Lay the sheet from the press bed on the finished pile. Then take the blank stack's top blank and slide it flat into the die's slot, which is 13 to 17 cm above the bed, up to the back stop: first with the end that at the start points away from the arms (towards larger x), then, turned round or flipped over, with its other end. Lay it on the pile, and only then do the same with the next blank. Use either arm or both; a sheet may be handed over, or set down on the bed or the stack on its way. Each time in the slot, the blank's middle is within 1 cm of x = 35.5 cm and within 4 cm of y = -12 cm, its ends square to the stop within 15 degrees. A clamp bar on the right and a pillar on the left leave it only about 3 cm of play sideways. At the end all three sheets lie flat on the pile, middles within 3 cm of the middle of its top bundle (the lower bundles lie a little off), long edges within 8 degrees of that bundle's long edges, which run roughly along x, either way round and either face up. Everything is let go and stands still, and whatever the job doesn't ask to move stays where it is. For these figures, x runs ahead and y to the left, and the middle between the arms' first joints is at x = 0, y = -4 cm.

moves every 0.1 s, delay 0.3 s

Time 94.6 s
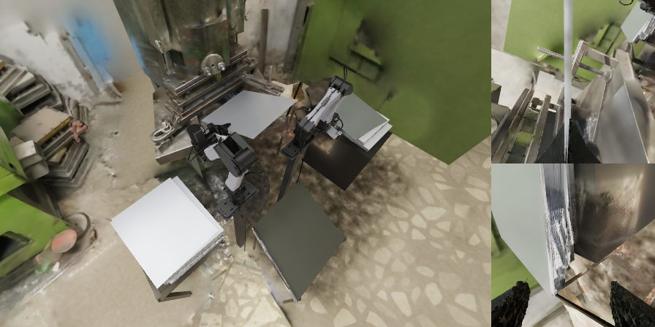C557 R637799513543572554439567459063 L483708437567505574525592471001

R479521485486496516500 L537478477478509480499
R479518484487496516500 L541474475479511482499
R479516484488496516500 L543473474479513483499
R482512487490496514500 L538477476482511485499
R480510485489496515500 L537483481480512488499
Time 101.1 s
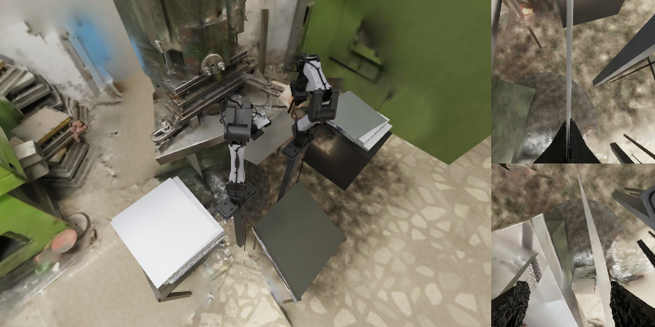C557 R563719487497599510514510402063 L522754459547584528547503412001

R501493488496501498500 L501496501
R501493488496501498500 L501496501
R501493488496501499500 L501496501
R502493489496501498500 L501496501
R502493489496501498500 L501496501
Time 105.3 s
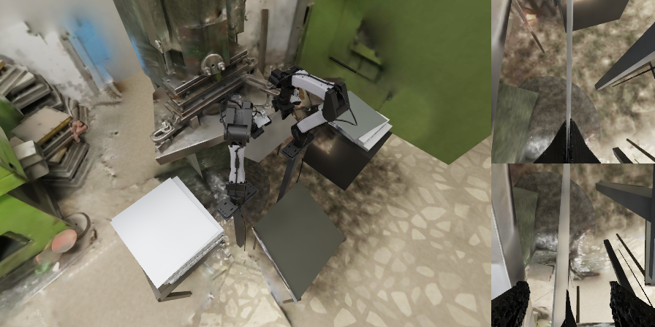C557 R543732472497600498549499413063 L522753460548582530547505412001

R490509499498501504475 L500503498
R492509497497501503488 L500502498
R492509497497501504500 L500502498
R491509498498501504500 L500502498
R491509498498500504500 L500502498
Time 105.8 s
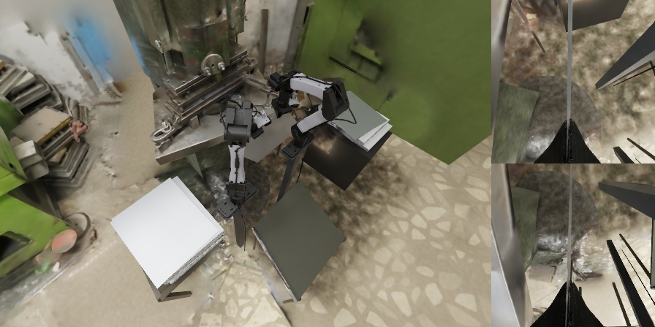C557 R542735473496600499548501412001 L522753460548583530547505412001

R491509498498500504499 L501502498
R491509498498500504499 L501502498
R491509498498501504499 L500502498499500500540
R491509498498500504499 L500502498499500500540
R491506499498500504499 L497506496497500502528
R490501500499500505499 L492519490492498505500
R490500501499500505499 L490527486489497507500
R490500501499500505499 L489528486488497508500
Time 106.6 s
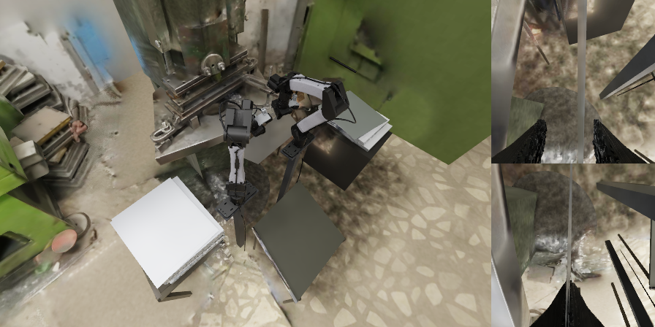C557 R542738472497600497548499412001 L524747463553577535545510411040

R490500501499500505499 L488528486488497508500
R490499501499500505499 L488529485488497508500
R490499501499500505499 L480517481488497508500
R490499501500500505499 L473504477488497508500
R492499501500500504499 L471500475487497508500
R507484505503505500499 L466493469487497509500
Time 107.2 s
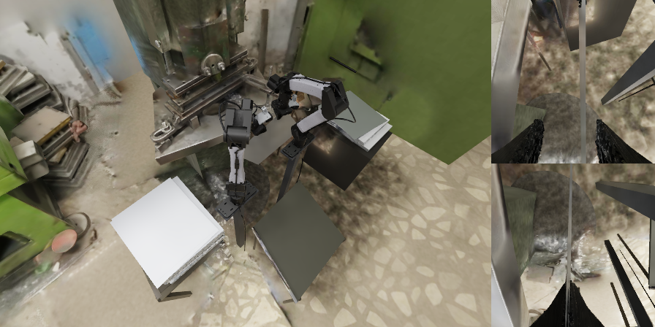C557 R542738472497600497548499412001 L525746463555575536545511411043

R522469509506510495499 L465492462485498509500
R534464513508513491499 L472505463483499509500
R543464517509514488499 L480518468483500509500
R545472516509513486499 L487531474482500508500
R548479512506512483499 L488537475481500508500
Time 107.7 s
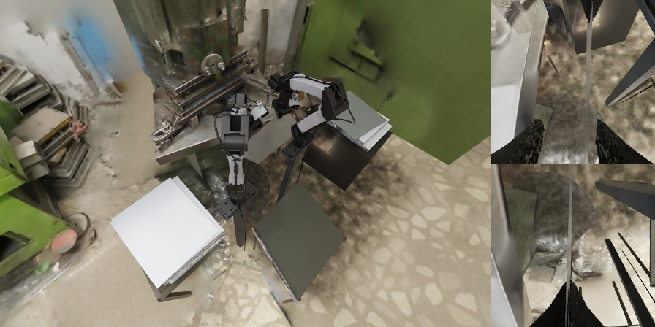C557 R544735473497600498544499410001 L518732461554573541547514413043

R550481510505510482499 L489535477483499508500
R547481509504508483499 L488535478483499508500
R549481510504509482499 L488534479484499508500
R551481511505510482499 L488534479484499508500
R548482510504509482499 L488534480484499509500
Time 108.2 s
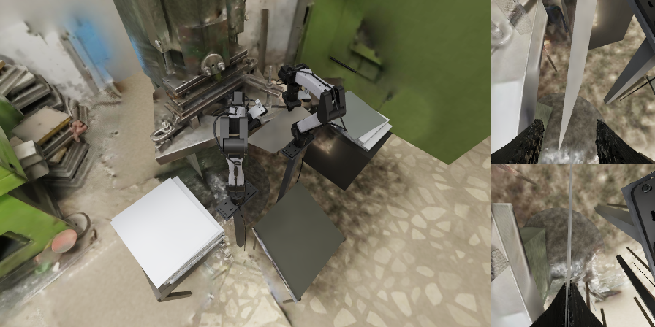C557 R559729479511599504525501403001 L517729459555574540546513412043

R551483509503510481499 L488534480483498509500
R553483508503512481499 L488534480483498509500
R548484507503511483499 L487534480484498508500
R550484507503512482499 L487534481484498508500
R553484508504514482499 L488534481484498508500
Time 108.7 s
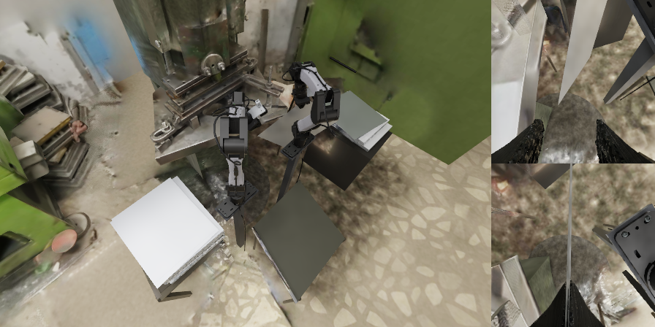C557 R574726481525597502507500400001 L517729459555574540546513412043

R546484509504512484499 L488534481484498508500
R549483507504514483499 L488534481484498509500
R552483504504516483499 L488534481484498509500
R555483501506521486499 L488534481484498508500
R555483497506523487499 L487534481484498508500
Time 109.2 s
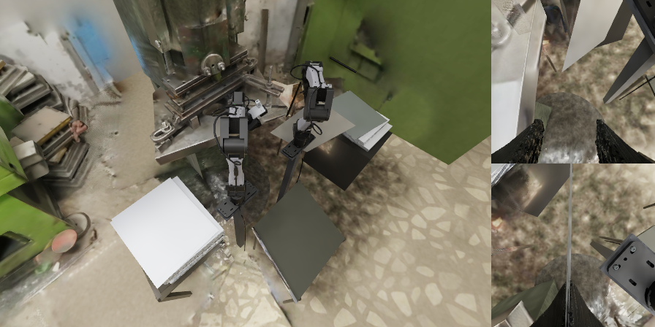C557 R588726480533594495486499401001 L517729459555574540546513412043

R542482500504515487499 L488534481484498508500
R536483500505514490499 L488534481484498509500
R533483498507516493499 L488534481484498509500
R529484499507513493499 L488534481484498508500
R524484499508514496499 L487534481484498508500
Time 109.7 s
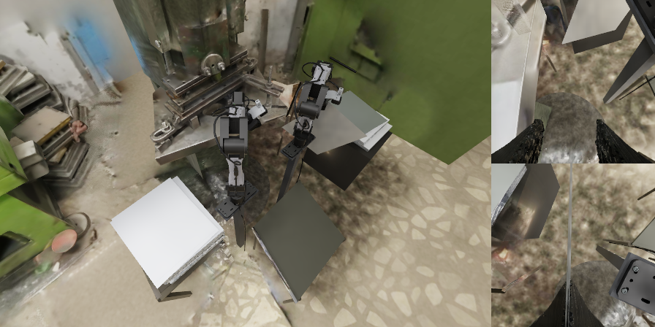C557 R601726478534593487459502409001 L517729459555574540546513412043

R519486499509515500499 L488534481484498509500
R517485498512519504499 L488534481484498508500
R515486497512520505499 L487534481484498508500
R511487500510514502499 L488534481484498509500
R507488499509513503499 L488534481484498509500
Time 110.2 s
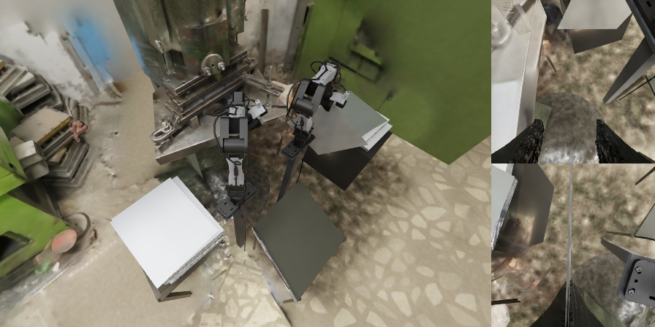C557 R607725475526596487441506419001 L517729459555574540546513412043

R505489497510514505499 L488534481484498508500
R506488497509513505499 L487534481484498508500
R505488497510515506499 L488534481484498508500
R504487498512516507499 L488534481484498509500
R503488500510513505499 L488534481484498509500
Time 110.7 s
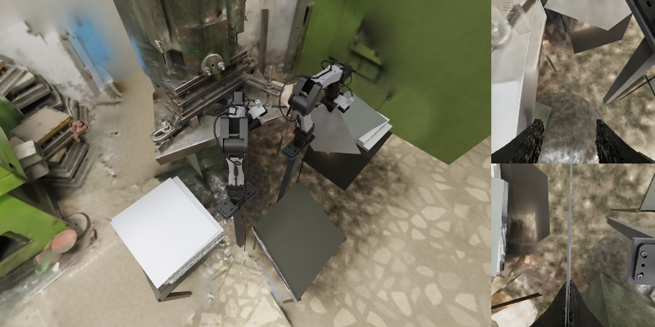C557 R609725472515599494425507434001 L517729459555574540546513412043

R502489503507508502499 L487534481484498508500
R502490505505503500499 L487534481484498508500
R503490505504502499499 L488534481484498509500
R503490505504501499499 L488534481484498509500
R504490504503501498499 L488534481484498508500
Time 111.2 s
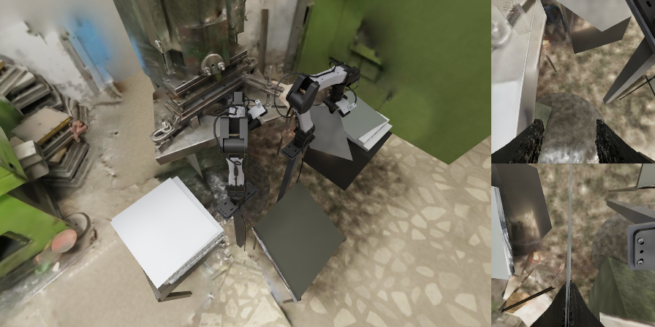C557 R609724470507600499416505447001 L517729459555574540546513412043

R504490504503501498499 L487534481484498508500
R504490504503501498499 L488534481484498509500
R504490504503501498499 L488534481484498509500
R504490504503501498499 L488534481484498508500
R504490504503501498499 L487534481484498508500
R504490504503501498499 L488534481484498508500
R504491504503501498499 L488534481484498509500
R503494503 L488534481484498509500
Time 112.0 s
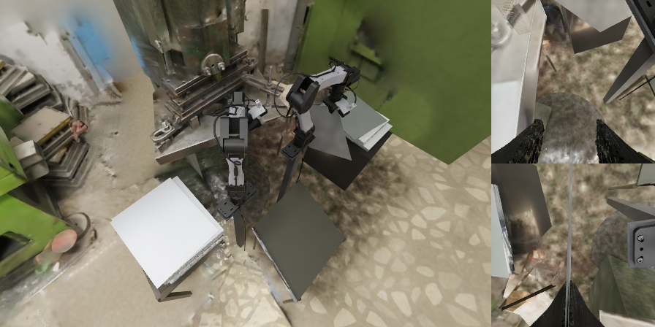C557 R609724470506600500416505447001 L517729459555574540546513412043

R502497501 L487534481484498508500
L487534481484498508500
R500500500 L500500500500500500500
hold
L498503499
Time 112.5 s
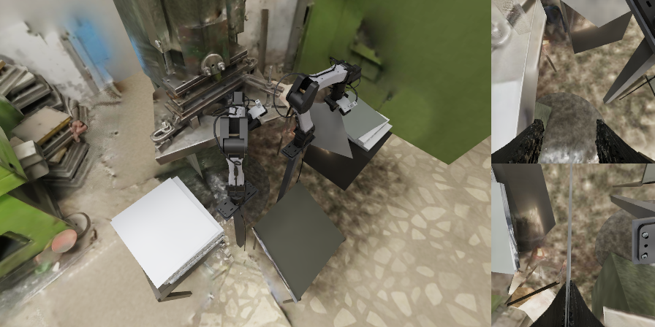C557 R610722471507600503415508447001 L517729459555574540546513412043

L494516495493498504500
L492526493489497505500
L492528492489497505500
L492528492489497505500
R506498505506499496499 L492527492489497505500
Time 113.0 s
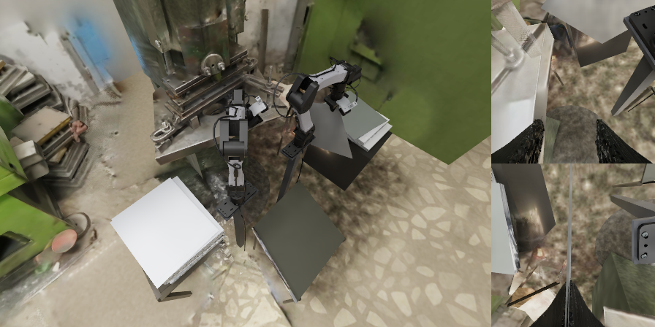C557 R610722471507600503415508448001 L519722461559567545544520412043

R511497510512498493499 L492528492489497505500
R516495514518497490499 L492528492489497505500
R520495518521495487499 L492528492489497505500
R523497522523492486499 L492528492489497505500
R524496525524490486499 L492528492489497505500
R526495528525488486499 L492527492489497505500
R527492530527487485499 L492525492489497505500
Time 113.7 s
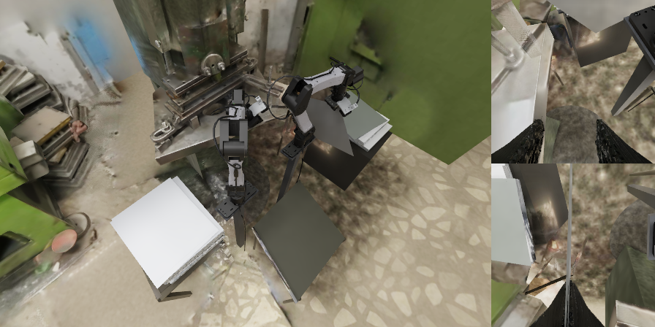C557 R612720472513598516414519452001 L519722461559567545544520412043

R528490533528485484499 L494519493492498504500
R529489534529484484499 L495513495494498503500
R530489536530482484499 L495512496495498503500
R530490537531481484499 L496512496495499503500
R531497539531479488499 L496511495495499503500
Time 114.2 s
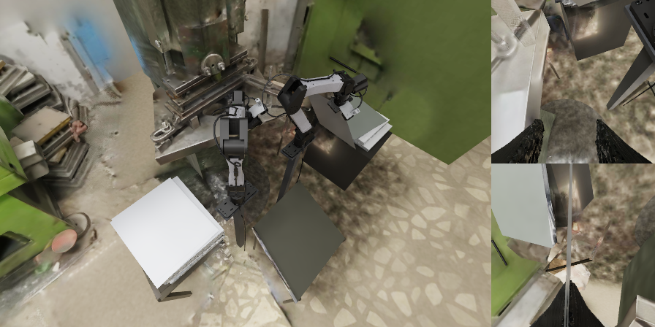C557 R618721475518591537418535455001 L518726460557570542545516412043

R531501540532478491499 L496511495495499502500
R531504540530479493499 L496511496495499502500
R529505539530480494499 L497511496495499502500
R526505537529482492499 L497511496495499502500
R525504535528484492499 L497510496495499502500
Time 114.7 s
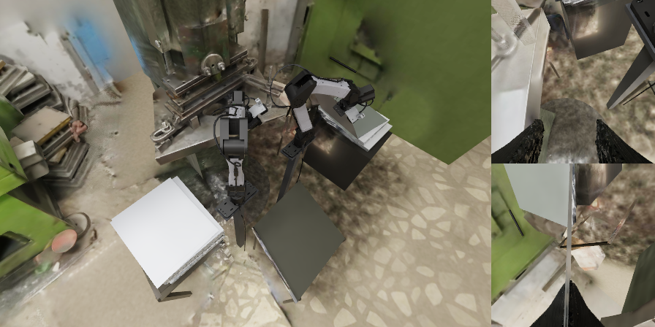C557 R627726482514580559423546456001 L518726460557571542545516412043

R525503534528485488499 L497510496495499502500
R525503533529486486499 L496510496495499502500
R524504532528487483499 L497510496496499502500
R522505531528488481499 L497510496496499502500
R521505530527488480499 L496510497496499502500
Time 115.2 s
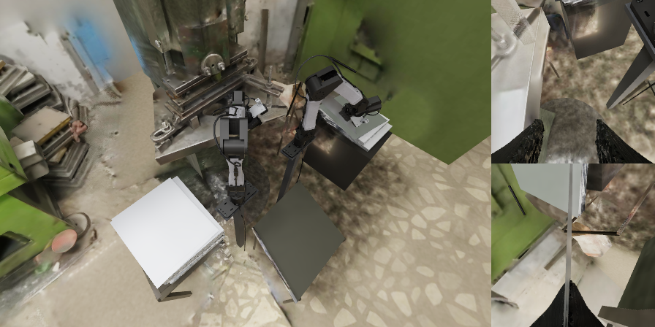C557 R637737489505570571427551455001 L518726460557571542545516412043

R522504530526488479499 L496510497496499502500
R522501531525489479499 L497510496496499502500
R522499531523489479499 L497510497496499502500
R521497532522489481499 L497510497496499502500
R520496533520488482499 L497510497496499502500
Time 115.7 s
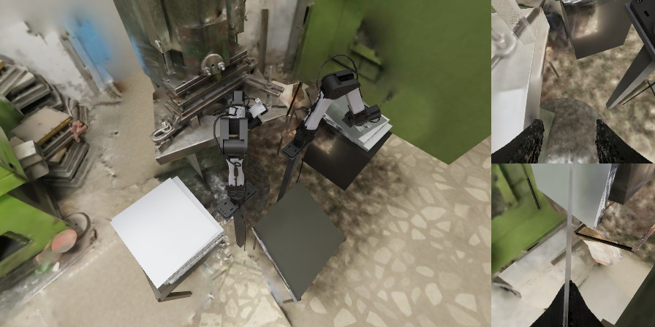C557 R648750494512561579436565459001 L518726459557571542545516412043

R522493535519487484499 L497510497496499502500
R528488536518487483499 L496510497496499502500
R532483536518488482499 L497509496496499502500
R529484534517489484499 L497506497497499502500
R525486532515489487499 L498505497
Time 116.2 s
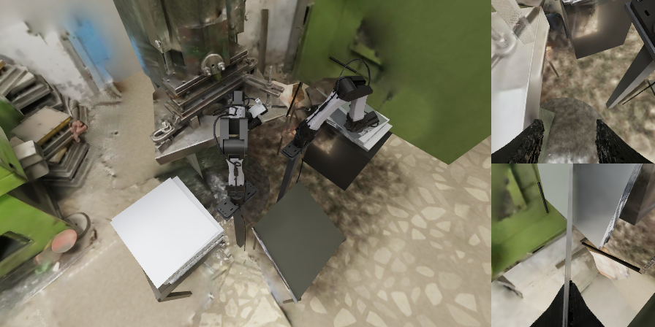C557 R658762499517555582442572463001 L518727459557571541545515412043

R523487532514489488499 L498504498
R521492529511490490499 L499504498
R519497526509492492499 L499504497
R517503523507494494499 L499504497
R514508519506496495499 L499504497
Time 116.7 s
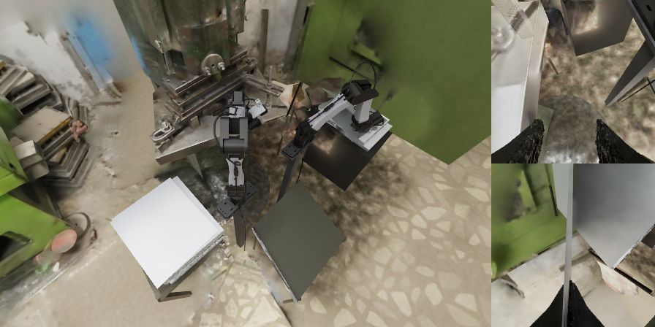C557 R671767506520550584447578466001 L517728459556572541545515412043

R507507515505496496499 L499504497
R505510512504497497499 L499504497
R503513511503498498499 L499503497
R504515511 L499503498
R501515509502499499499 L500502499
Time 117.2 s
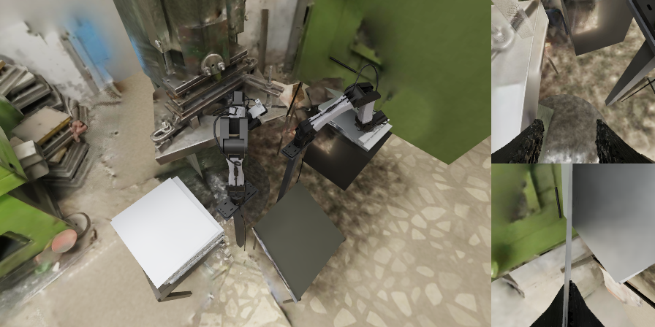C557 R680770511521548585451580467001 L517728459555573541546515412043

R500515508
R499516507
R500517507
R499518507
R499519507
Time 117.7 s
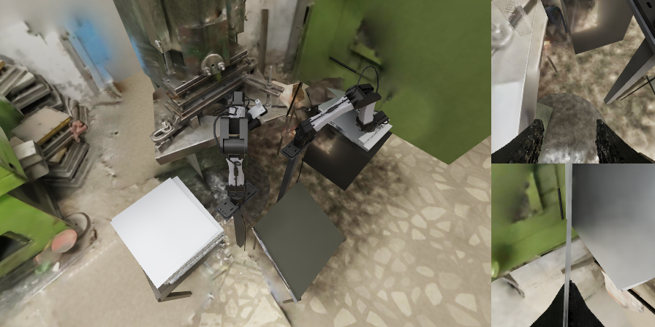C557 R684771513522546586453582468001 L517729459555573540546514412043

R497519506
R495518505
R492517504
R491517503
R491517503
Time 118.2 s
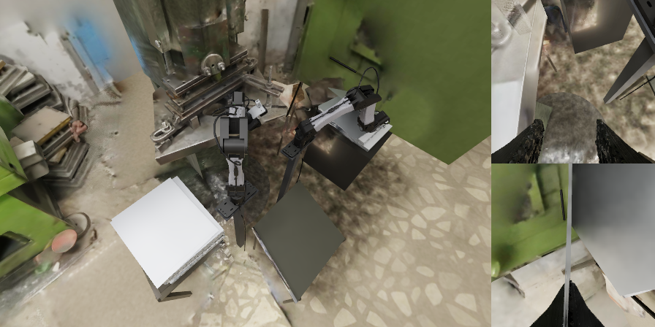C557 R687772514522545586454583468001 L517729459555574540546513412043

R491517503
R491517503
R491517503
R491515503
R491513502499500503499
R492511501499500504499
R492511500499500504499
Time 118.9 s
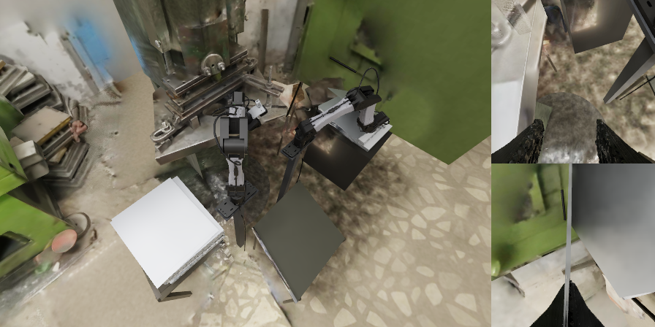C557 R687773515523544587455584469001 L517729459555574540546513412043

R492510500499500504499
R492510500499500504499
R492510500498500504499
R492510500498500504499
R492510500498500504499
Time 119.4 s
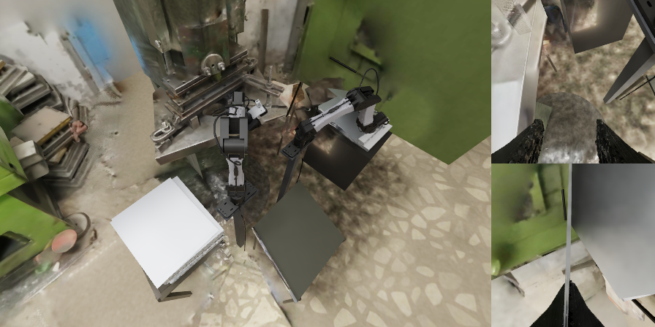C557 R687774515523544587456584469001 L517729459555574540546513412043

R492510500499500504499
R492510500498500504499
R492510500499500504499
R492510500499500504499
R488520497501500500499 L487504493497495500500
R483530494504500497499 L474508486494489501500
R481535492505500495499 L468511481492486501500
R480534491504500497514 L465513473490483502500
R482530490502501500509 L466509471491483502500
R486523490502501500505 L468506473492484502500
R496509493502500495512 L467507472492483502500
R502501495501499493513 L467510470491482502500
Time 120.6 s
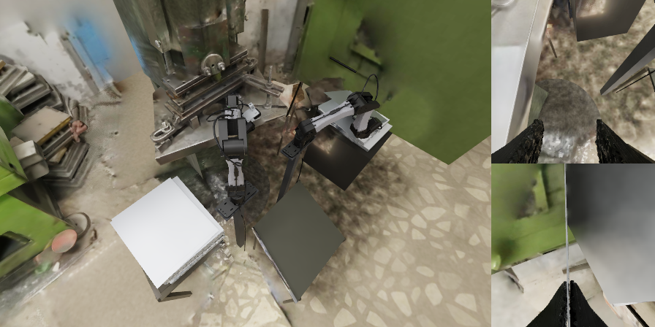C557 R682784514524540588459587472008 L507734455548578540557507418043

R502502496500499494507 L470510470491483502500
R503504496499499497514 L469510469491482502540
R504507497497499499514 L469511468491482502540
R505506497496499499508 L471511468491483502530
R505508497495499500511 L471511467491482502511
